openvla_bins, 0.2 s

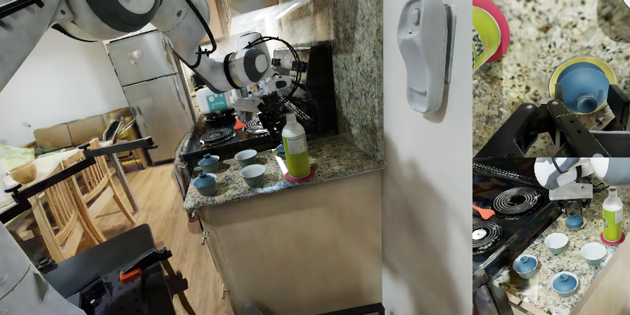R 149 -68 878, 32 85 41, -49 -22 84, 50. Camera 393, -23 -89 -38

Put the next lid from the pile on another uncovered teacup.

133 132 131 129 135 132 144
